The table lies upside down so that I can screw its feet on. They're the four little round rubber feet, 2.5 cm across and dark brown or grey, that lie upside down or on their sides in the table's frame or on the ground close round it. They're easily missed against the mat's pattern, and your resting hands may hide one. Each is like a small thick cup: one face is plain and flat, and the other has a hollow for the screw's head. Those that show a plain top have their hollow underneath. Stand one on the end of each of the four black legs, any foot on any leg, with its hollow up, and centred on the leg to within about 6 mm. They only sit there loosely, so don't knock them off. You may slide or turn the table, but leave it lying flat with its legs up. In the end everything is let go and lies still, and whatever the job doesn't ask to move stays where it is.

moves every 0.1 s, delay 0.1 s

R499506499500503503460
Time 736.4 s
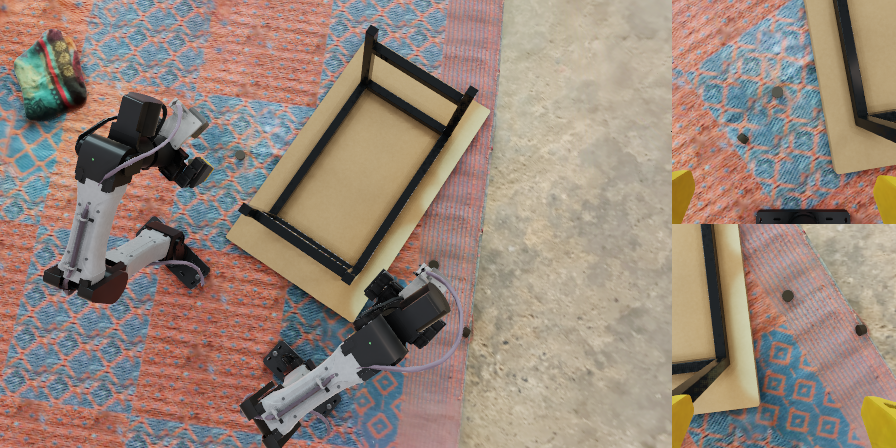C580 R537770259529590532575500434094 L423771335532588534572500431094

R498513499500506506460
R496529497499515514460
R494541496499523520460
R493549496499529524460
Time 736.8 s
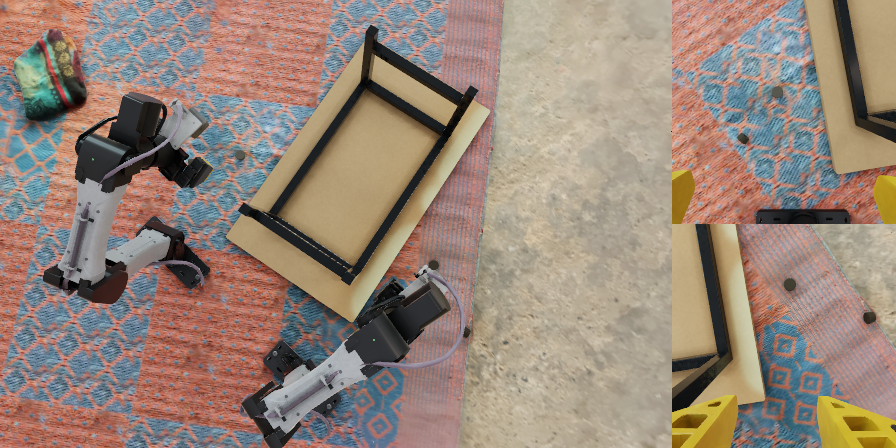C580 R535778258521594527568506427024 L423771335532588534572500431094

R493553496499533525476
R492553497499536525494
R491553496499538525500
R490553496498539525500
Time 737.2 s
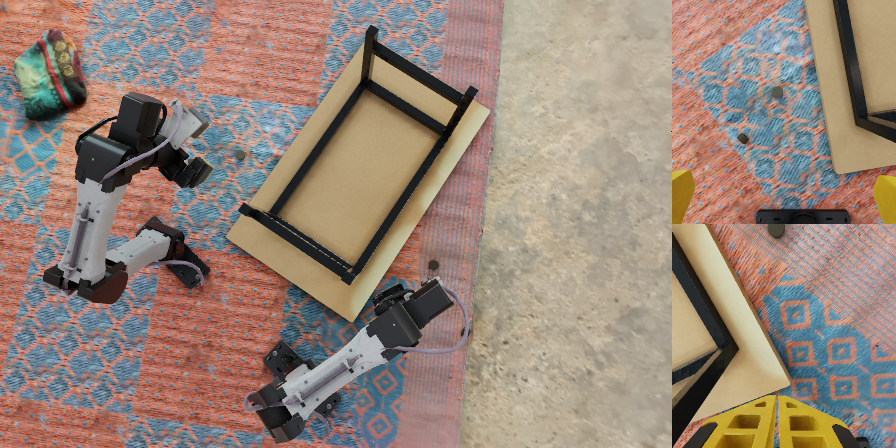C580 R532796256503598519539516409000 L423771335532588534572500431094

R490552496497539525500
R489552497496539525500
R488552497496540524500
R486552497495539523500
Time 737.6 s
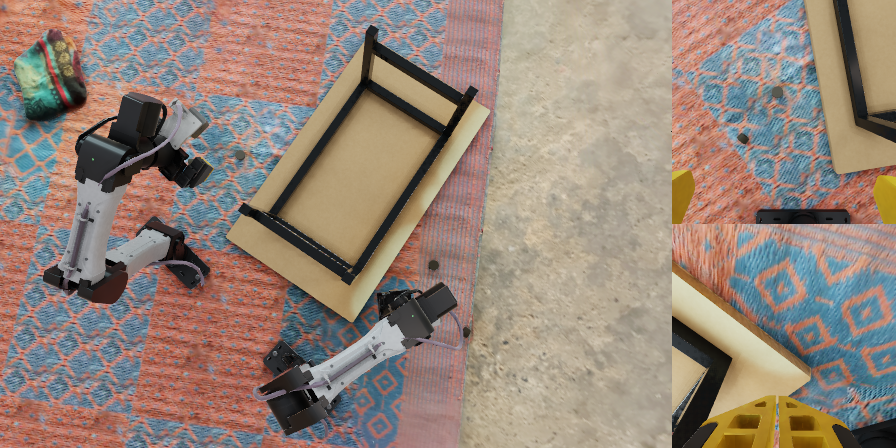C580 R528814255484598515499515401000 L423771335532588534572500431094

R485551497494539523500
R486545498494535520500
R487539499495531517500
R489527500497522512500
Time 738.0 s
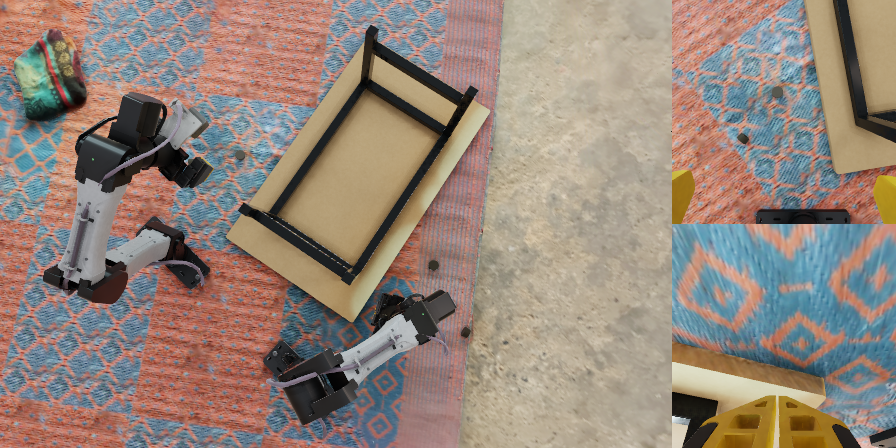C580 R523830254470594516463504407000 L423771335532588534572500431094

R491519501498516509500
R495510501499510505500
R498505501500506503500
R499502501500504502500
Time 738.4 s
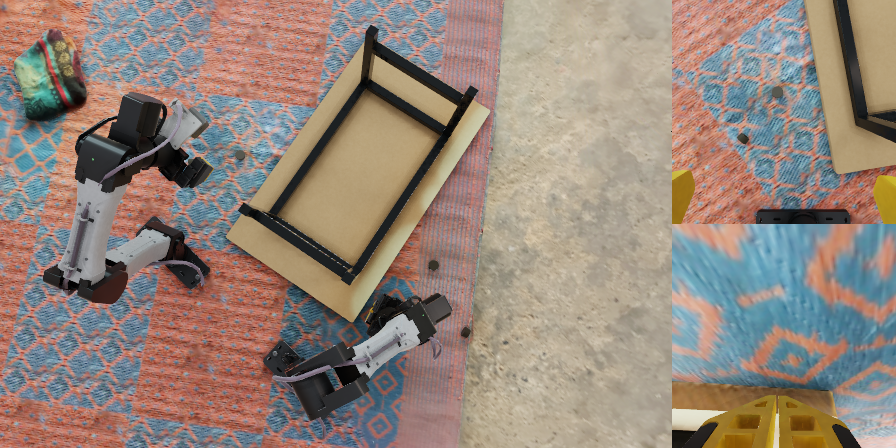C580 R521834254466592518453500412000 L423771335532588534572500431094

R500502500500503501500
R500502500
hold
hold
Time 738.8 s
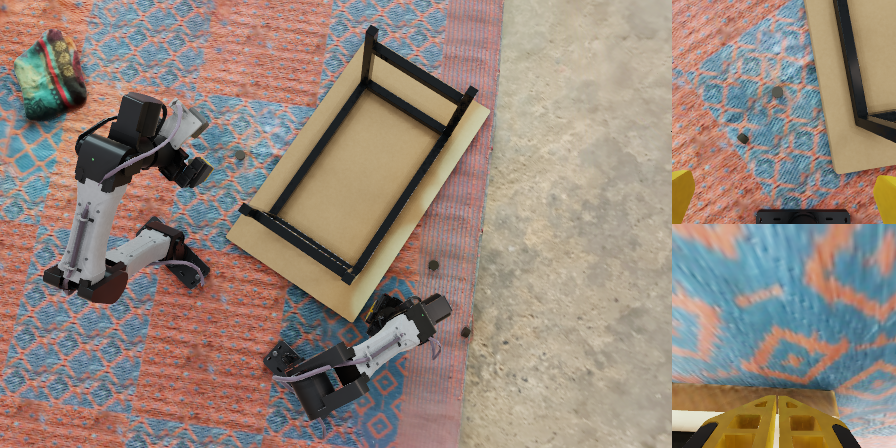C580 R521834254466592518452500412000 L423771335532588534572500431094

hold
hold
hold
hold
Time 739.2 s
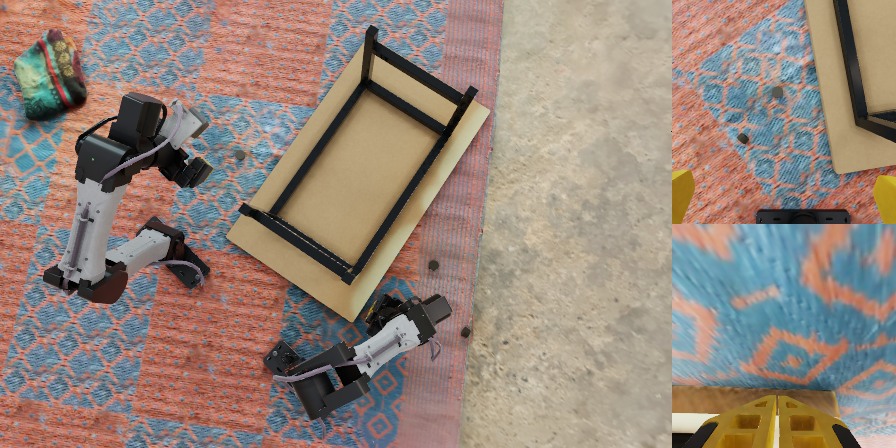C580 R521835254465592519451499413000 L423771335532588534572500431094

R500503501
R499506502
R493509504
R488510507
R483506509
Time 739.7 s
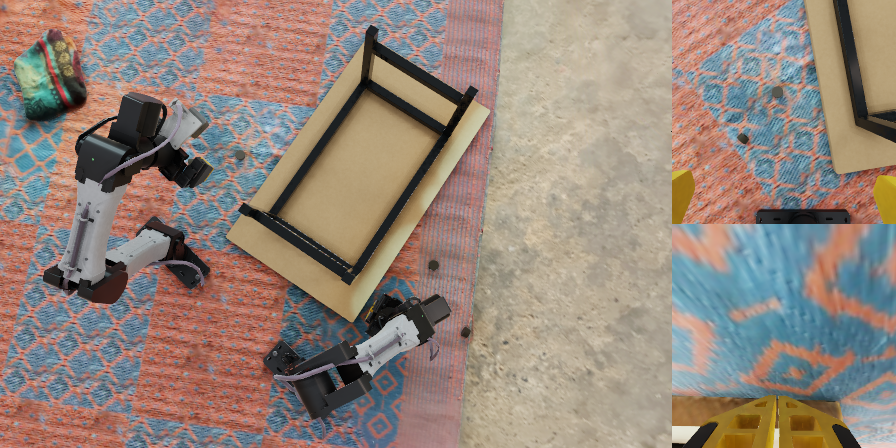C580 R520838255466592519450500414000 L423771335532588534572500431094

R480502511
R480499511
R481496512
R475496514
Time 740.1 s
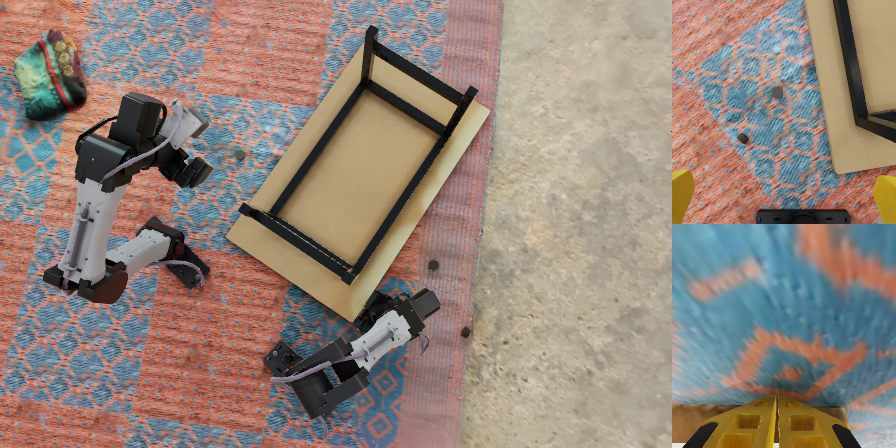C580 R517839256467593518449498414000 L423771335532588534572500431094

R470496517503498503500
R466496519505497506500
R463496520506497508500
R465496519507497509500
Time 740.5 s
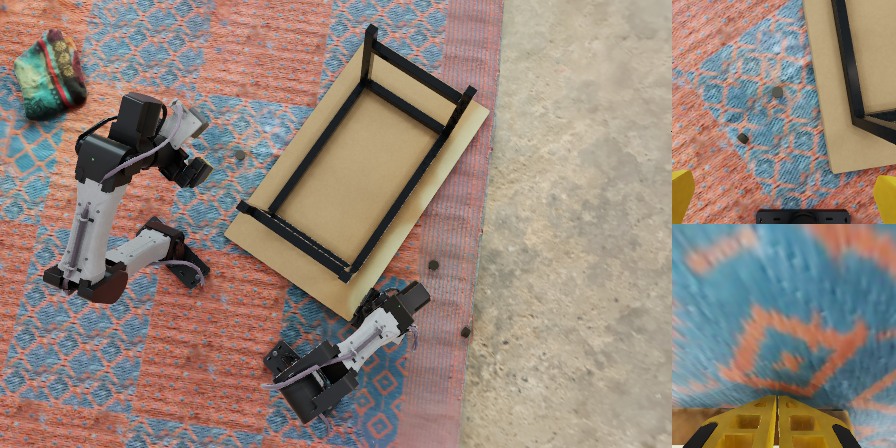C580 R514840257475596514447498415000 L423771335532588534572500431094

R467496517507496510500
R470496515507496510500
R473496514508496510500
R473496514508495509500
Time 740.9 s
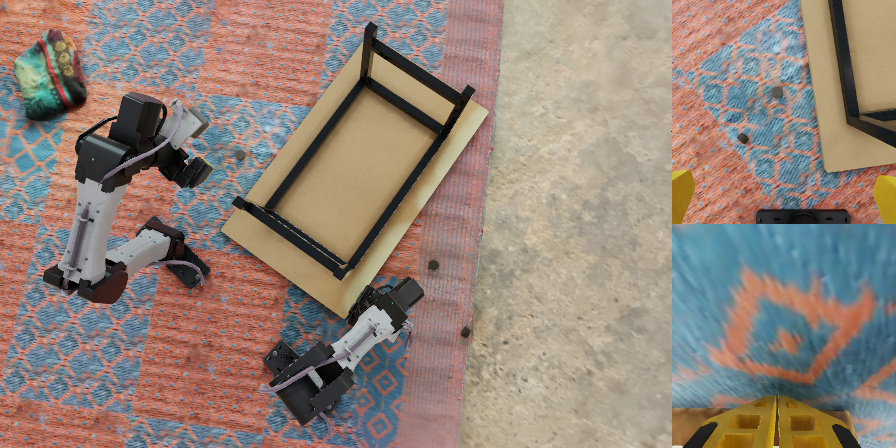C580 R513840258475596514446498416000 L423771335532588534572500431094

R474496514508495509500
R474496514508495510500
R474496514508494510500
R474496514508494510500
R474496514508494510500
R472494514508494510500
R471492515508494510500
R469491516508494510500
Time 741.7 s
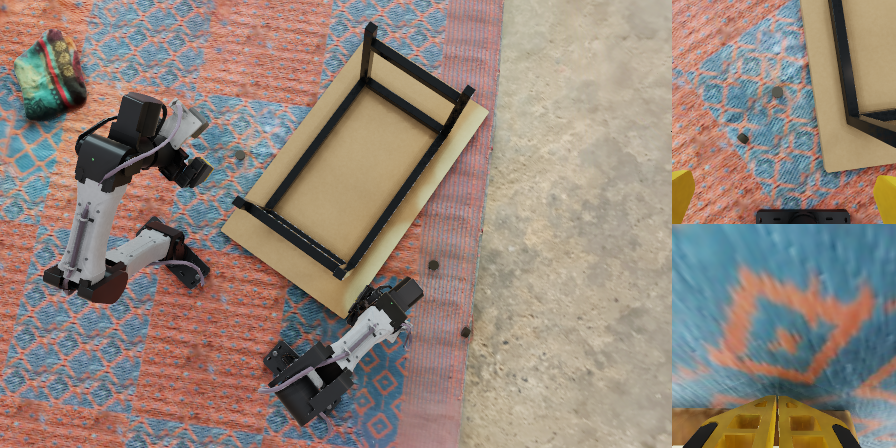C580 R512840259475596514446498416000 L423771335532588534572500431094

R467491517508494509500
R465492518508495509500
R465492518508495509500
R468493517508496510500
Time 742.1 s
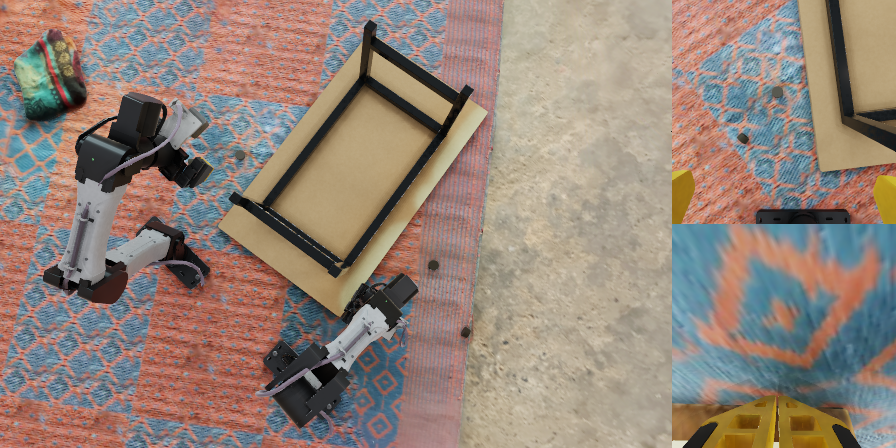C580 R509839260475596514447498415000 L423771335532588534572500431094

R471494516508496510500
R473494515508496509500
R474494514508495509500
R475494514508495509500
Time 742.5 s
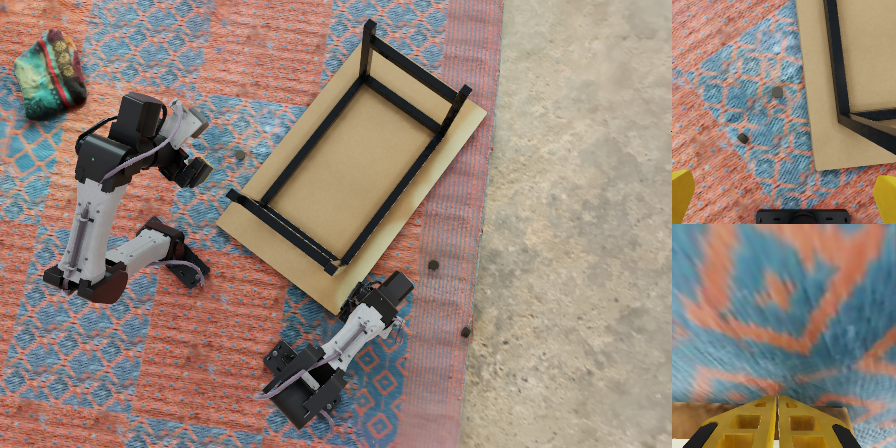C580 R508839260475596514446498416000 L423771335532588534572500431094

R476494513508495509500
R476494513508495509500
R476494513508495509500
R476494513508495509500
R476494513508495509500
R472494515508495509500
R469494516508495509500
R467494517508494509500
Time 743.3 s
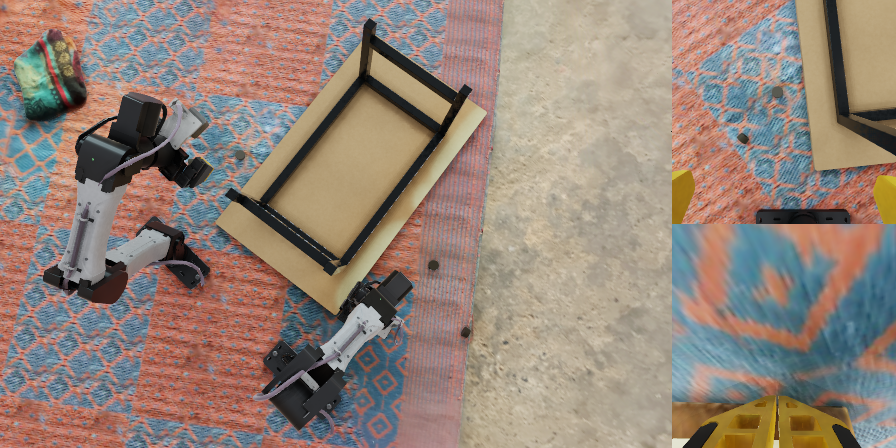C580 R507839261475596514446498416000 L423771335532588534572500431094

R467494517508495510500
R470494515507495510500
R473494514507495510500
R475494513508495509500
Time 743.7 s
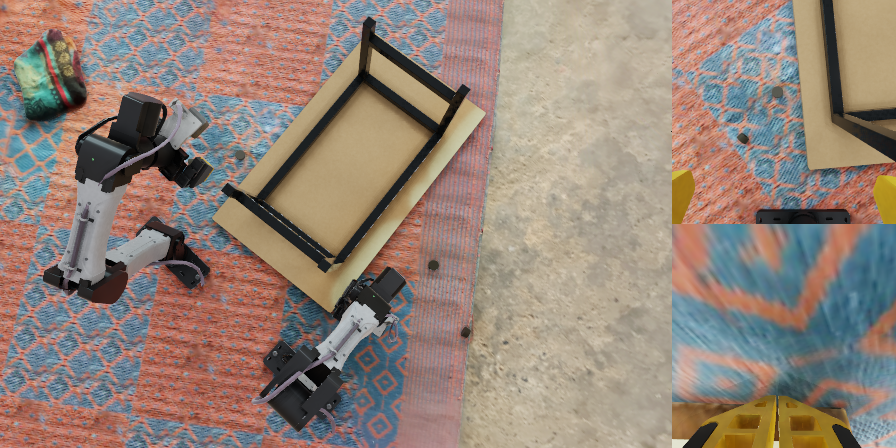C580 R505839262474596514446497416000 L423771335532588534572500431094

R476493513508495509500
R476494512508495509500
R476494513508495509500
R476493513508495509500
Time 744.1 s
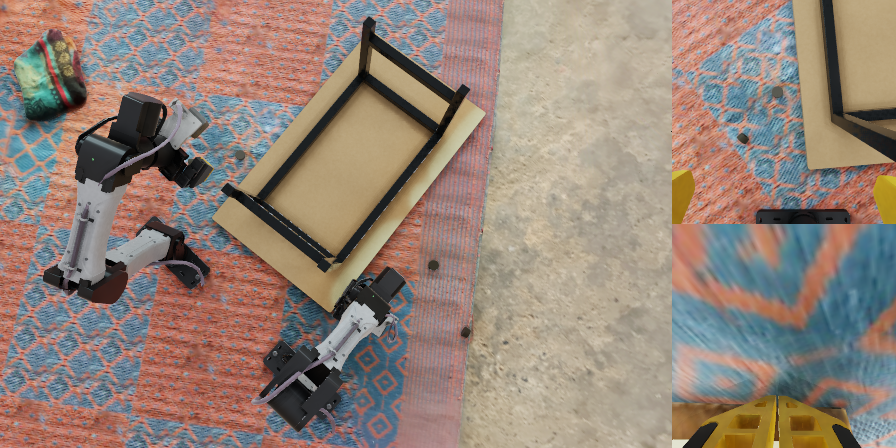C580 R504839262474596514446498416000 L423771335532588534572500431094

R476493512508495509500
R484493509508494509500
R493493505508494509500
R517487500507494507500
R540480493505494504500
R567478492503494496540
R581479490501492490540
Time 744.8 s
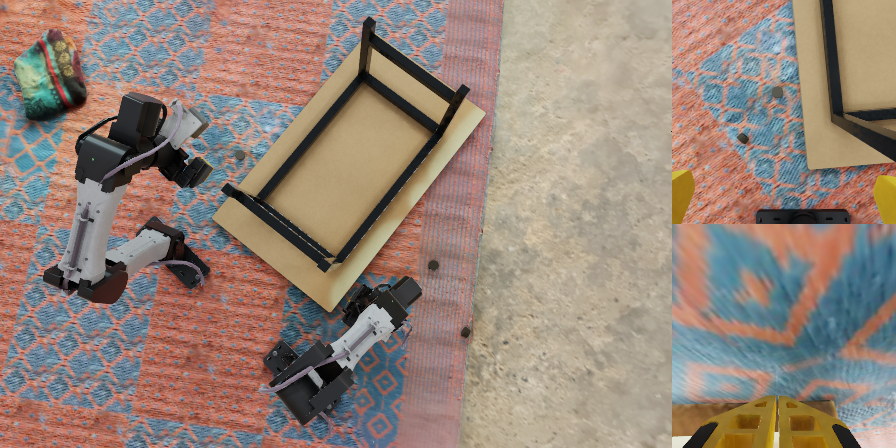C580 R513835259465592517444494418016 L423771335532588534572500431094

R584484485498490489539
R585487480495490488517
R585489477494489488508
R585488476494489487500
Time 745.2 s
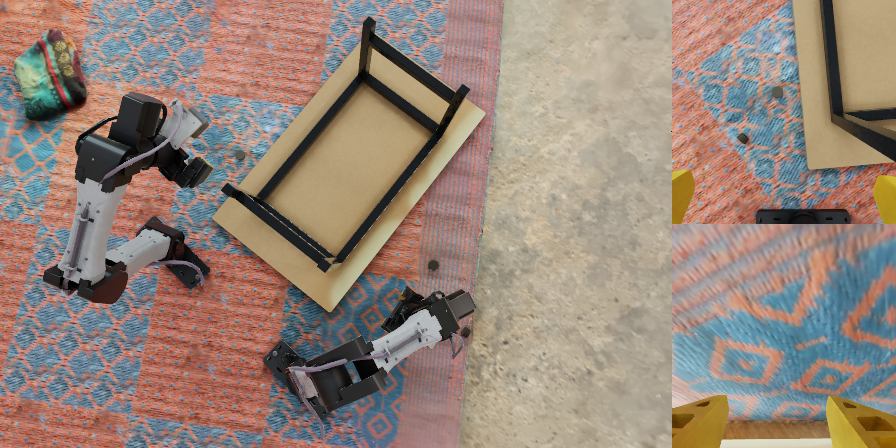C580 R537832255471594515444496417054 L423771335532588534572500431094

R583489475494490487500
R581490474494490487500
R570492476495490489500
R560494479495491490500
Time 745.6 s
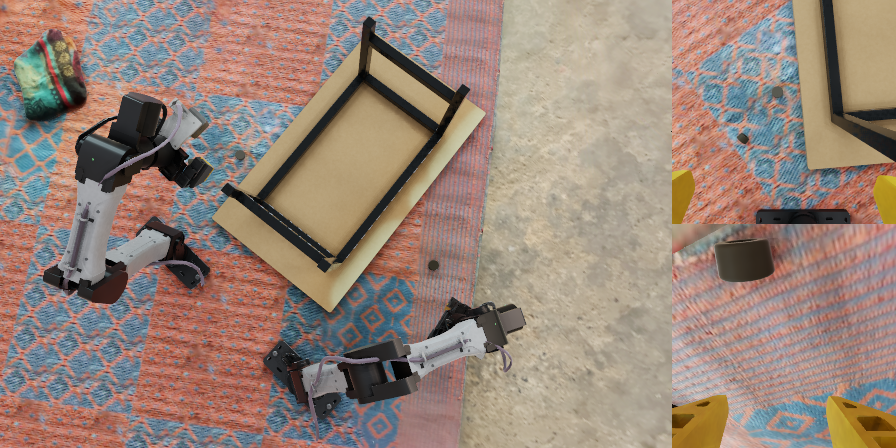C580 R567830248482598510448499415054 L423771335532588534572500431094

R540498485496492492500
R527501490496493493500
R515500494497494495500
R511497496497495496500
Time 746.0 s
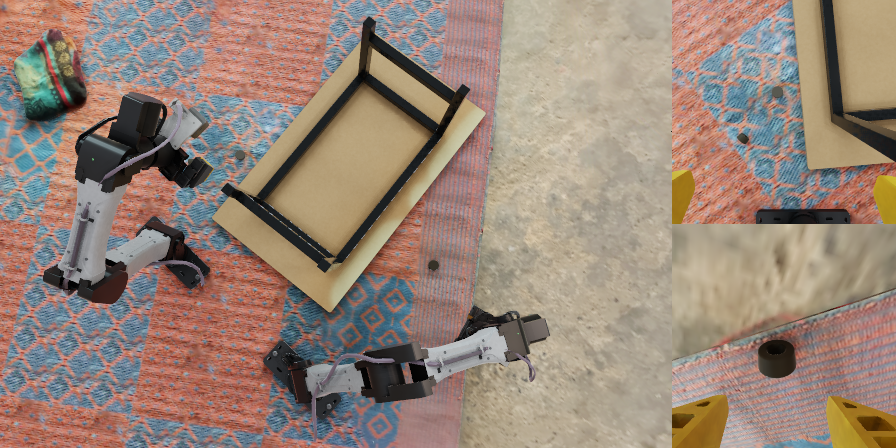C580 R575831244485599508451500413054 L423771335532588534572500431094

R510495497498496496500
R510495497498496496500
R509495497498497497500
R509495497498497497500
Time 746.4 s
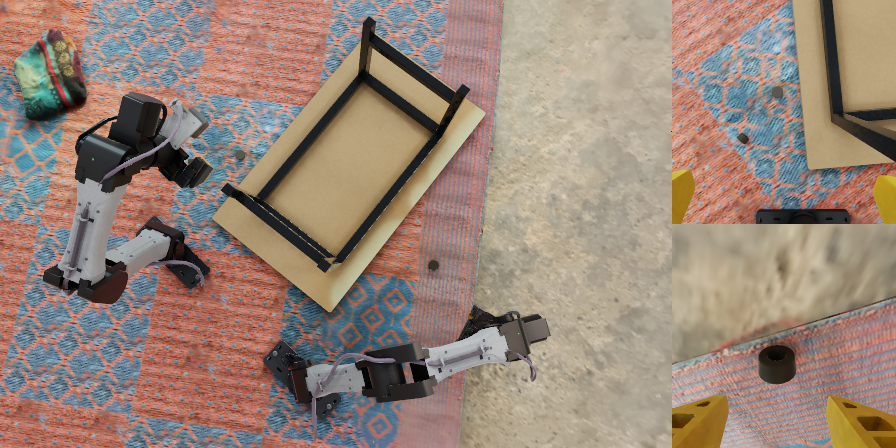C580 R576831244486599507452500412054 L423771335532588534572500431094

R506496498498498498500
R503498498
hold
hold
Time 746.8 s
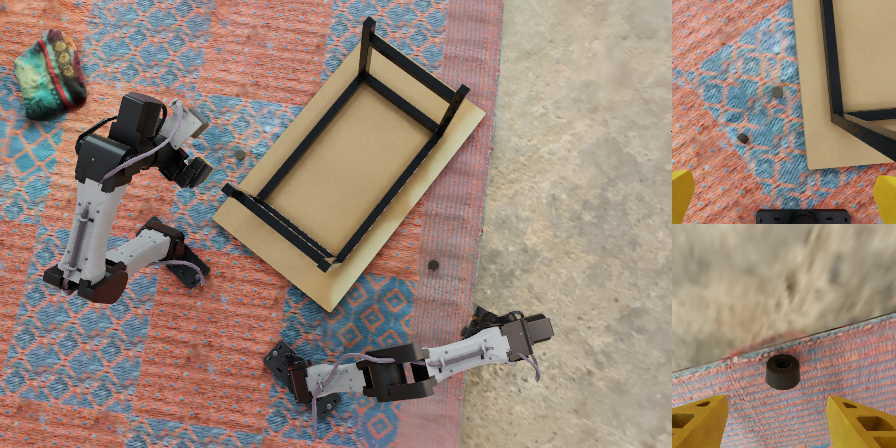C580 R578830243489599506454500411054 L423771335532588534572500431094

hold
hold
hold
R499506500501500502500
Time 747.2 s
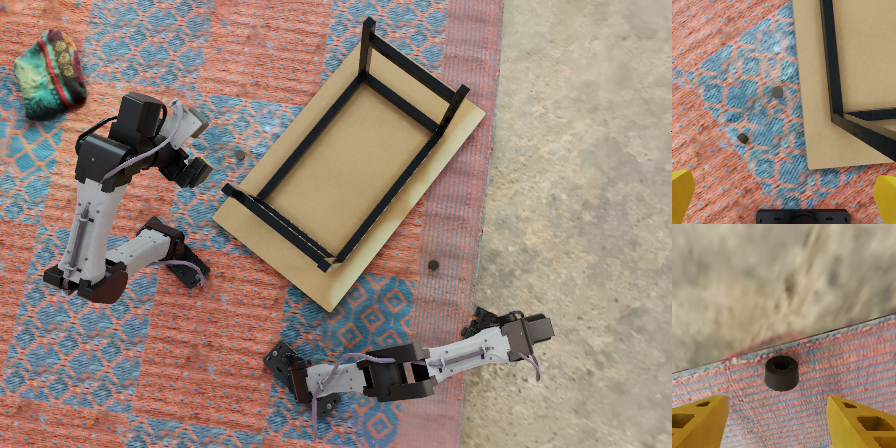C580 R578830243489599505454500411054 L423771335532588534572500431094

R499513499503500504500
R499520499503501505500
R499523500504501505500
R499518503504500503500
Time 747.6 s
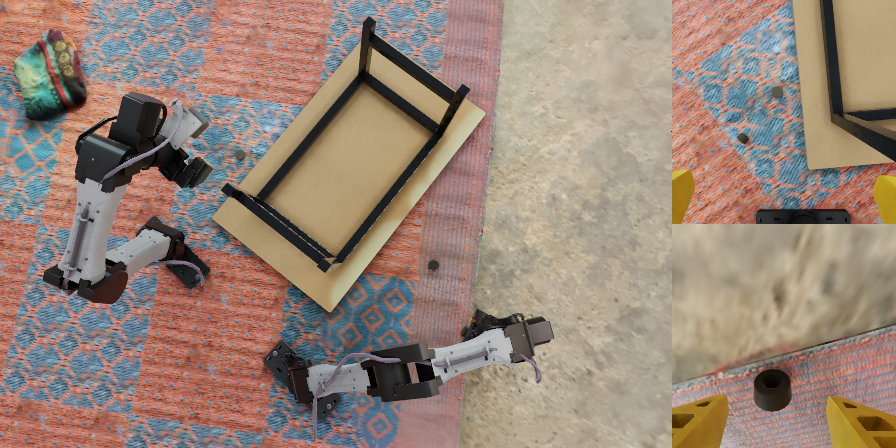C580 R577836242484599505453497412054 L423771335532588534572500431094

R499513504504500502500
R497508504503500501491
R496506504503500501491
R495505503503500502495
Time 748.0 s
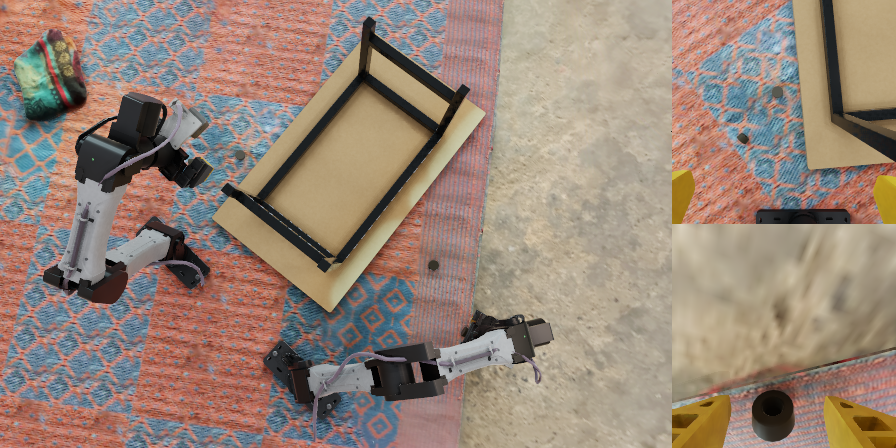C580 R579838242484599506453498411047 L423771335532588534572500431094

R494505503502500502500
R494505502502501502500
R494505502502501502500
R495503502502501502491
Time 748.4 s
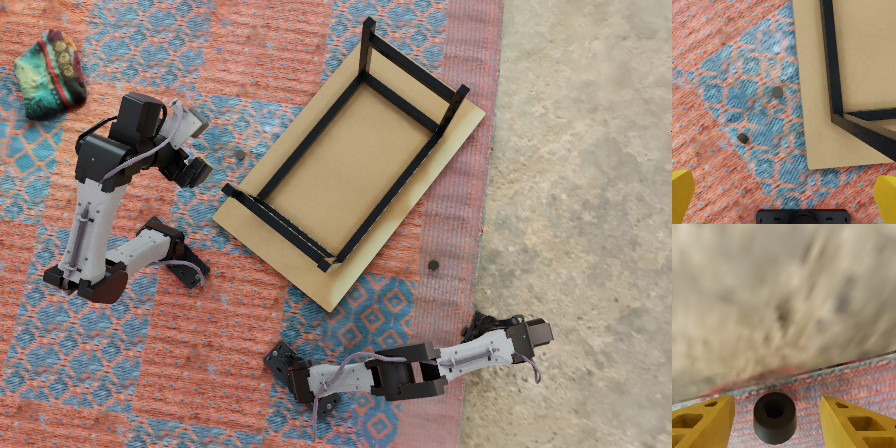C580 R578839242483598507454498411047 L423771335532588534572500431094

R497501502501500501491
hold
hold
hold
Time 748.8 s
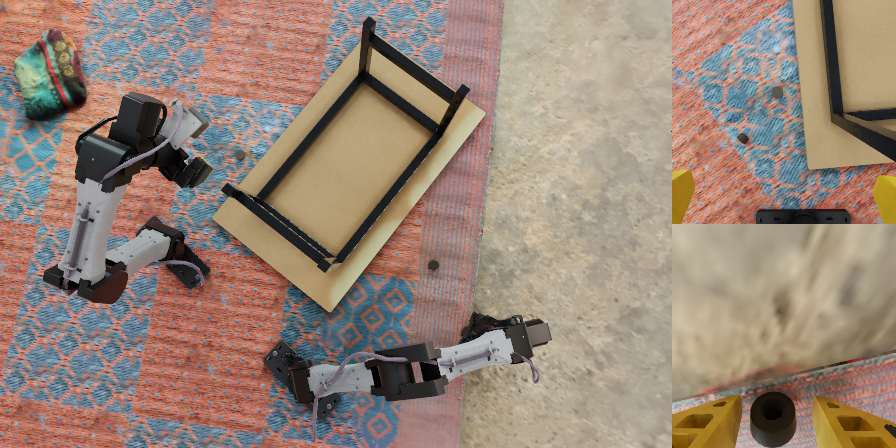C580 R577839243482598508453499412039 L423771335532588534572500431094

hold
R500499500500500500472
R500499500500500500472
R500500500500500500487
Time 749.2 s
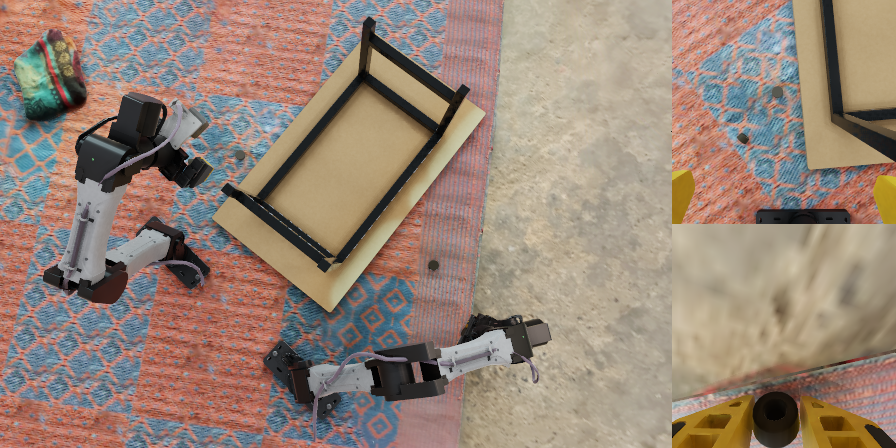C580 R577839243482598508453499412023 L423771335532588534572500431094

R500499500500500500488
R500500500500500500488
R500500500500500500488
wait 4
R500492506501498498490
R501485511502496497490
R500470531504488491490
R501456550507480485490
R500442568510473479490
R500436574512470475490
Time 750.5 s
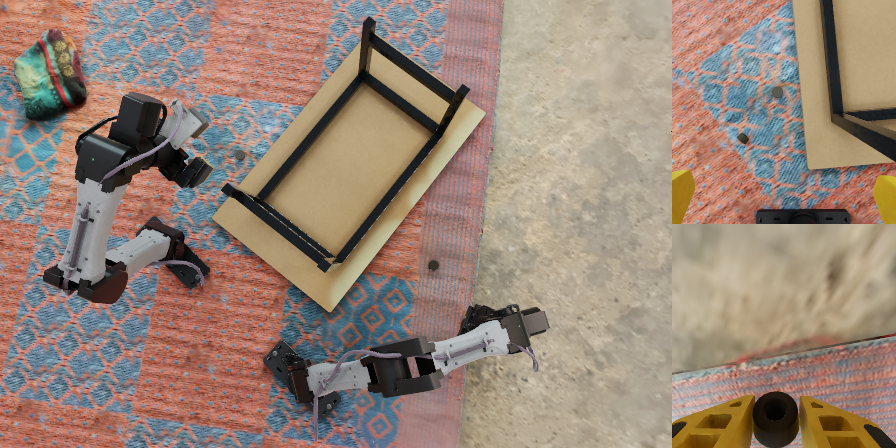C580 R576832254489599510467506406023 L423771335532588534572500431094

R498437572512470475490
R496440570512470475490
R495441571512470475490
R494439572513470474490
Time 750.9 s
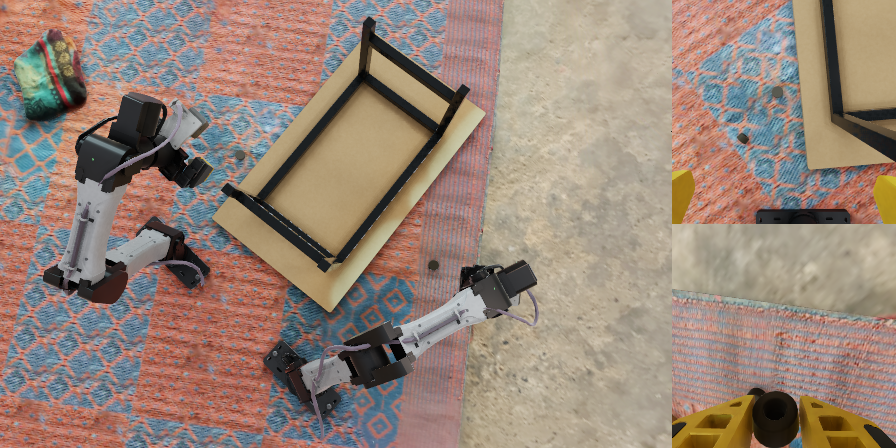C580 R576818276509597523501523403023 L423771335532588534572500431094

R493436572514470473490
R492432572514471471490
R490430571515471470490
R488430571515472470490
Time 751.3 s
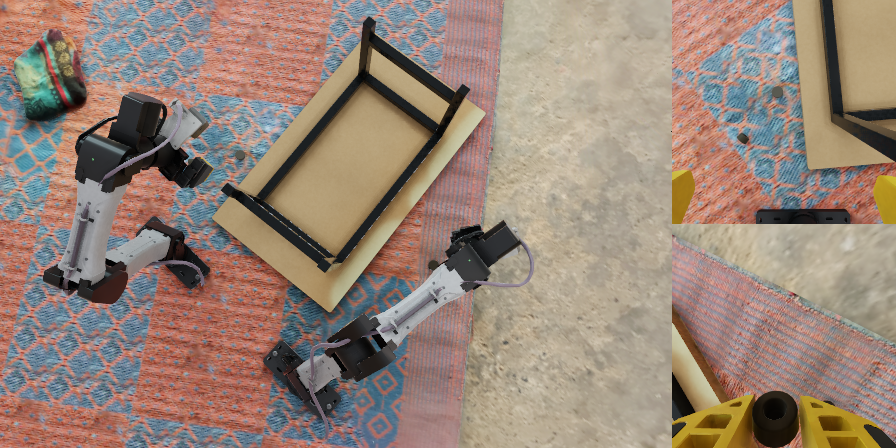C580 R575805299524588541536531412023 L423771335532588534572500431094

R487429570515472470490
R486429569515473469490
R484429569515474468490
R481433568515475468490
